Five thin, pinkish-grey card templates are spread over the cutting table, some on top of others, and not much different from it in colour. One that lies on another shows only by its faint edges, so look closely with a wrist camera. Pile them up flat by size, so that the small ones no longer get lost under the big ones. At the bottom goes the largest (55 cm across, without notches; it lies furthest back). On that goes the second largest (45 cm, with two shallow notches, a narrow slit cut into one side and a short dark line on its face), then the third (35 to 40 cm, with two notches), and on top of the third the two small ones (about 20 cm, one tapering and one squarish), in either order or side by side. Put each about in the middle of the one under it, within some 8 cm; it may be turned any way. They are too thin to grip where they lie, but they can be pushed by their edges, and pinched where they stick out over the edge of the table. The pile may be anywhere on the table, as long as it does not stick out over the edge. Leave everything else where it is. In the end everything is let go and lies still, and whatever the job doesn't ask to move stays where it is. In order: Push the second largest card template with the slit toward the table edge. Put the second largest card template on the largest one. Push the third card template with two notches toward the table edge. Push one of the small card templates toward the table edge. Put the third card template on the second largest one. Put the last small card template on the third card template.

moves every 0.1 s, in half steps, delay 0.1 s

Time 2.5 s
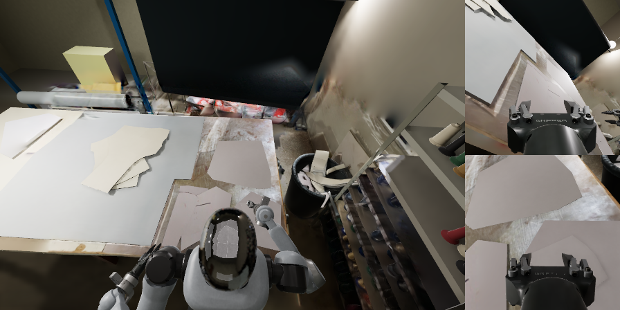C549 R545787398492580559591530472060e603759286 L403787329538522590567427490067e430722209

R457510533491508509500e484496567 L507516473499494484500
R463510535493510507492e498486568 L506514475499494484494e485476494
R461514544491512506492 L508512471500492480494e477470494
R443514548489512509495 L514522461498492479500
R459510532493508507500e476492554 L507514473499494484500
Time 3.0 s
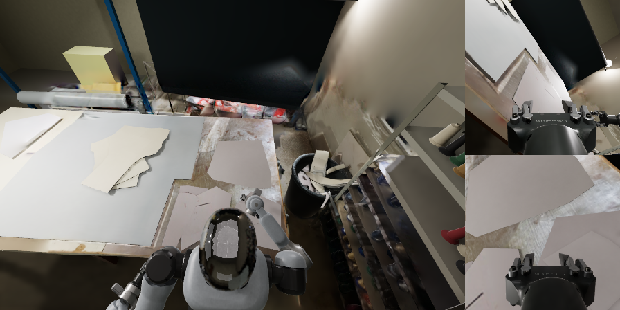C549 R532791408491585551585534459049e593761305 L405791321534515593553415494059e427716207

R461512534493508507492e485484555 L506512475499492484494e482482497
R460516542490512507492 L508512471501490481494e474478498
R443514548489514509494 L516522460499492477500
R459510532493508507500e483480554 L509516474499494484500
R462512532493508507492e493472557 L505514476499494484494e484490501
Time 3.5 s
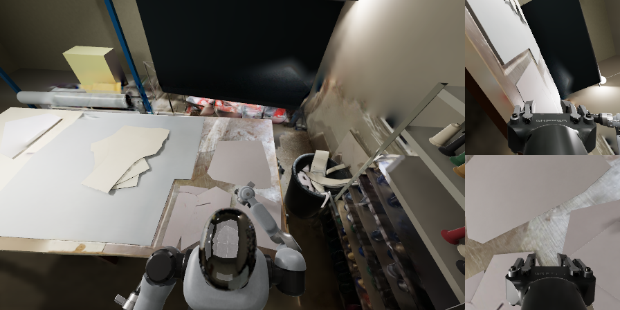C549 R521794416489588546578536449042e584759317 L407794314530510595540408497054e426714207

R464514543491512506493 L508510471501492481494e479488502
R445514549489514509495 L514520461498492479500
R459510532491508506500e478472551 L508514471499494484500
R464510533493508507492e487466552 L506512475499492484494
R463514545491512506492 L508512471501490481494e485498504
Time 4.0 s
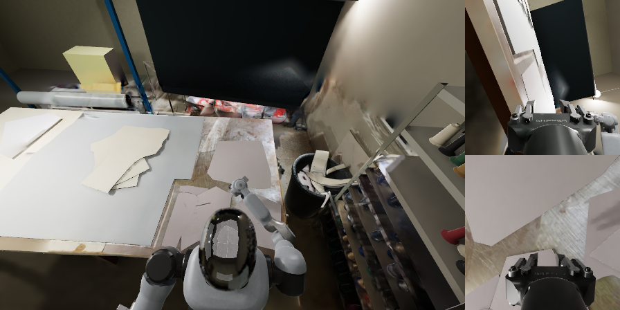C549 R510797426487591540570537439033e576753331 L409796308524505597525403499047e424714207

R446516547489514509494 L513518465501490478500e481498506
R459510532493510507500e473466544 L510516473499496484500
R464510533491510506492e482460546 L509516477499494484495
R463514545491512506492 L510516475500492483495
R449514547489514509495 L515520469500492480500e496508505
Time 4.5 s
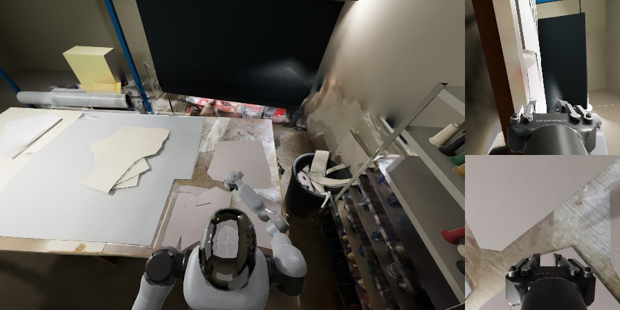C549 R500800435484593534562536430023e570745341 L411799301518501598510401499041e423715208

R463512530491510506500 L509514477501494486500e485504507
R476516527494508505495e494446545 L518524486500498493500
R478522526495506504495 L521530491501498496500
R495520528497506498500 L523530492
R492516521497506498500 L516524492498498496500e494514508
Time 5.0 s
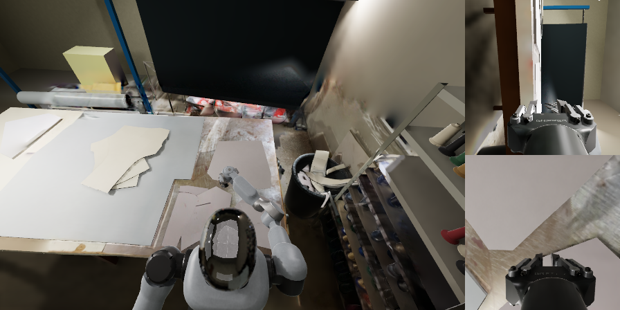C549 R490805441480594528554535423016e563734351 L415805297514499599501400499039e423719209

R494510518498504499500 L512518494e489508509
R508508516 L512514497
R509512509 L510514500
R503512502 L508512499
R506508505 L508510499
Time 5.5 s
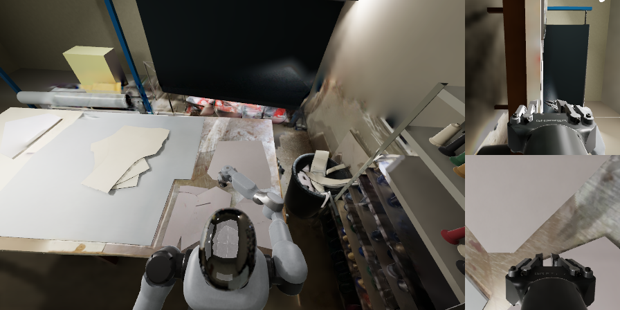C549 R488808444480594527552533421016e563723358 L417809296513499599499400499039e423721211

R500508503 L508510499e490506507
R499508502 L508508499e487506508
R504506505 L508508499
R504504505 L506506499
R504500505 L503504500
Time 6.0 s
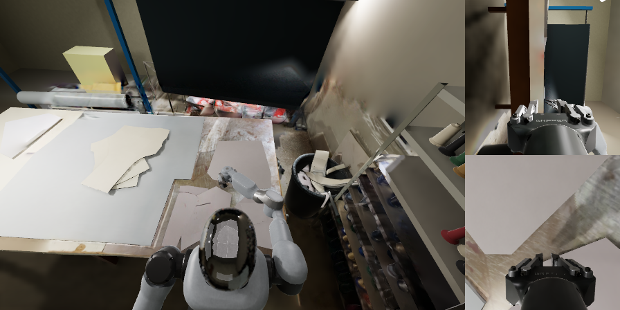C549 R488810444480594527552533421016e563720359 L419811296513499599499400499039e422723212

R502498504
Re500506497
Re498510496
Re499510494
Re499510494
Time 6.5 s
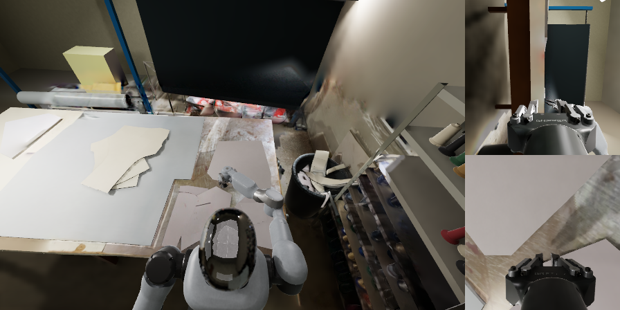C549 R488810444481594527552533421016e563719360 L419811296513499599499400499039e422723212

Re499510494
Re499512494
Re499512494
Re499512494
R498504499
R498510499
R501510498
R503506500
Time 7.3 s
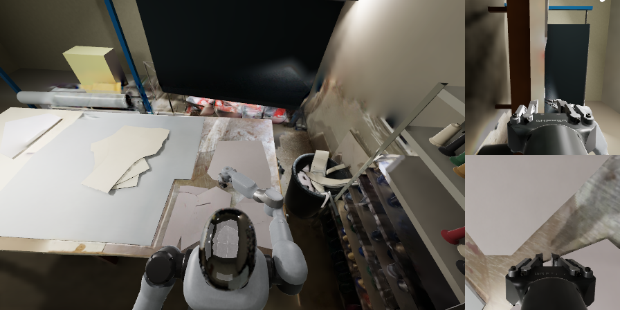C549 R488811444480594527552534421016e563718360 L419811296513499599499400499039e422723212

R502504501
R502504501
R500504500
R499504502e500508497
R500504500e501510496
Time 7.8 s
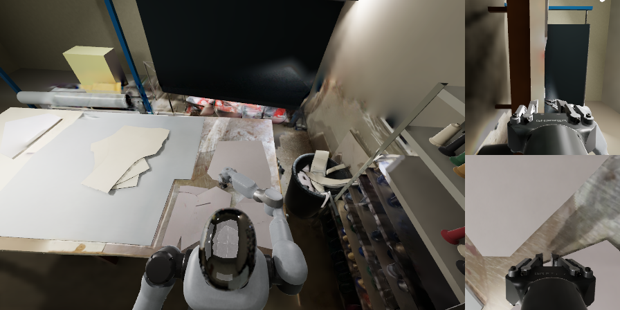C549 R489812445480594528552534422016e563718360 L419811296513499599499400499039e422723212

R498508496
R498506496
R498504499
hold
hold
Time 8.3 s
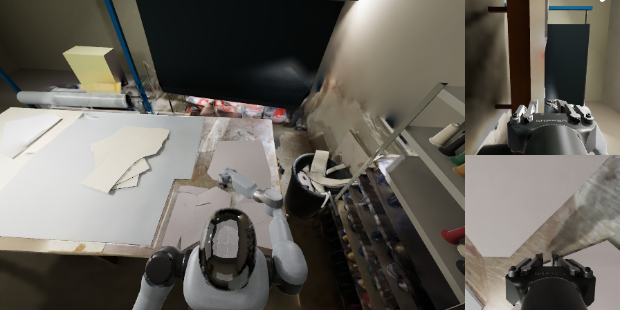C549 R489812444480594528551534421015e563718360 L419811296513499599499400499039e422723212

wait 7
R498502496
R496502492
R490502483
R486502475e506538482
R484502471e508548476
R477502466498502506500
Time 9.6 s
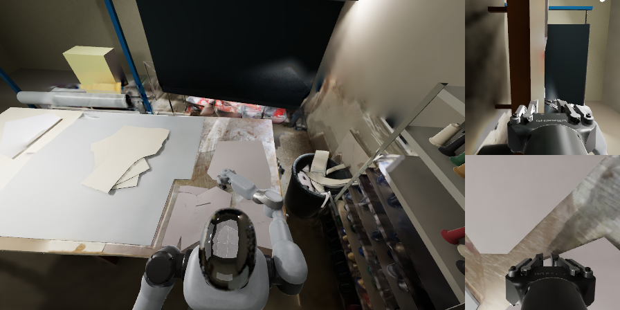C549 R487813441482594528552534422015e564722358 L419811296513499599499400499039e422723212

R479502468
R482502470
R482502470e500536480
R484502471e498540476
R477502466
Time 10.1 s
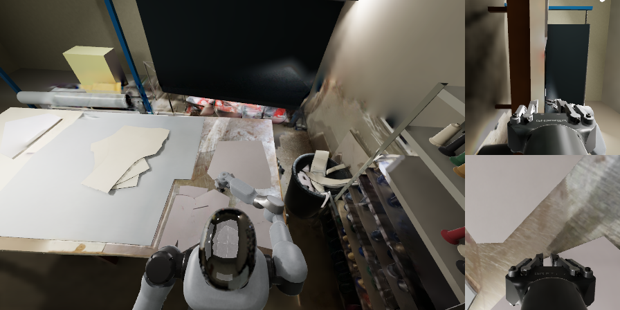C549 R484812435481594529552534422015e565728355 L419811296513499599499400499039e422723212

R477502466
R482502470
R486502472
R486502472
R484502471e498518489
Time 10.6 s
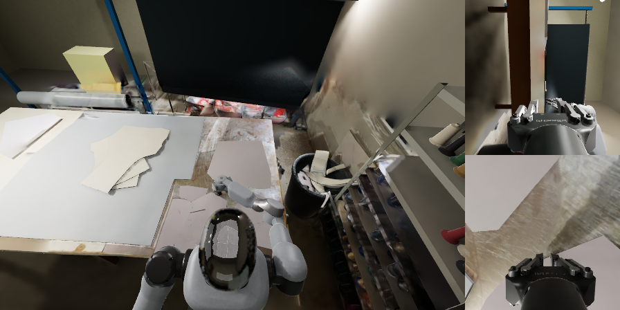C549 R479813428480594528552534422014e565731353 L419811296513499599499400499039e422723212

R484502471e498518489
R481502469
R483502473
R486502478
R495488489
